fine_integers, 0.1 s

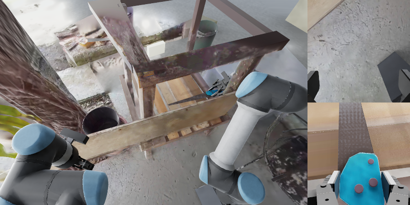R 589 -580 52, 12 67 -73, 98 -18 -1, 45. L 327 317 308, 1 0 -100, -64 -77 0, 85. Camera 95 100 941, 53 -22 -82, -37 -93 1
58917,-58008,5193,-19616,-16271,-7645,4526,32660,31728,30826,29494,-10760,108,8494

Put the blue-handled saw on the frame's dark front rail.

58822,-58207,5536,-19653,-16311,-7650,531,32651,31731,30811,29494,-10761,102,8493
